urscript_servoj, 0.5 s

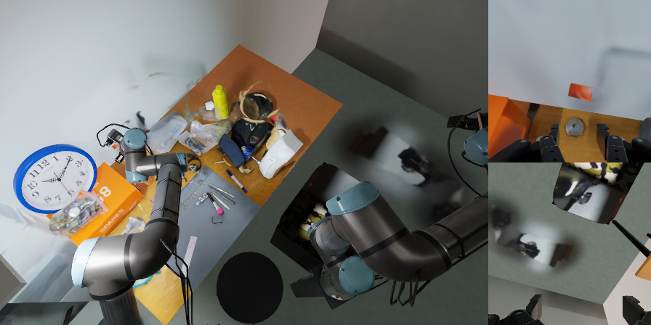R joints 2 -95 93 -106 -70 -41, 241 -821 413, 35 -28 -89, 68 73 4, 88. L joints 71 -44 73 -138 -64 129, 860 267 92, 43 31 -85, 59 -81 0, 47. Camera 95 60 1266, 38 -19 -91, -44 -90 0
servoj([0.0371, -1.6652, 1.6209, -1.8438, -1.2256, -0.7209]) # right
rq_move(0) # right
servoj([1.2313, -0.7625, 1.2676, -2.4124, -1.1190, 2.2523]) # left
rq_move(120) # left

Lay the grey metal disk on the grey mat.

servoj([1.2456, -0.7547, 1.2560, -2.4158, -1.1234, 2.2687]) # left
rq_move(117) # left
